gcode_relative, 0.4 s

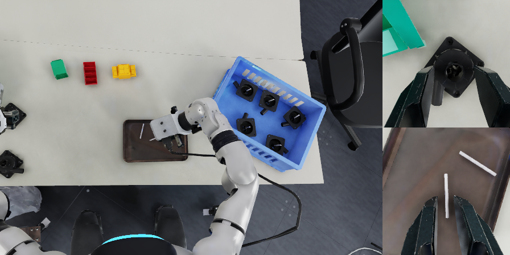R 292 -80 16, -19 54 -82, 94 33 0, 15. L 356 303 31, 41 -2 -91, -6 -100 0, 39. Camera 141 3 860, 20 -19 -96, -6 -98 18

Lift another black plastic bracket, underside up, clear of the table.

T1 G91 G1 X0.3 Y-0.5 Z-0.1 A0.0 B0.0 C0.0 S14.8
T2 G91 G1 X0.0 Y0.0 Z0.0 A0.0 B0.0 C0.0 S40.2
